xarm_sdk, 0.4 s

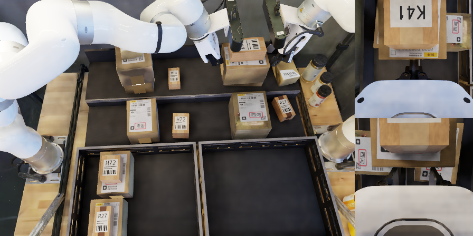R 231 -265 275, -1 32 -95, 100 2 -1, 49. L 225 -92 270, 0 -43 -90, -100 -1 0, 0. Camera -321 50 988, 43 0 -90, -4 -100 -2
right.set_servo_cartesian([230.7, -264.9, 275.4, -179.7, -18.7, 91.0])
right.set_gripper_position(469)
left.set_servo_cartesian([225.0, -92.2, 270.5, 179.9, -25.6, -89.3])
left.set_gripper_position(0)

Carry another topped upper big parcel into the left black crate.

right.set_servo_cartesian([156.6, -218.9, 278.7, -180.4, -18.9, 92.2])
right.set_gripper_position(460)
left.set_servo_cartesian([152.0, -51.3, 276.8, 180.3, -24.4, -90.0])
